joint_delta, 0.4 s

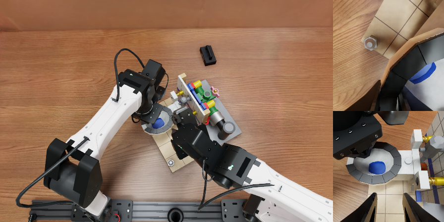R joints 56 66 51 -32 18 20, 229 -5 200, 61 36 -71, 49 -87 -1, 32. L joints -25 101 83 -70 1 0, 291 99 134, 1 -2 -100, -46 -89 2, 19. Camera 25 33 888, 36 0 -93, 0 -100 0

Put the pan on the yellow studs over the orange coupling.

R500500500500500500501 L496507509497500494481
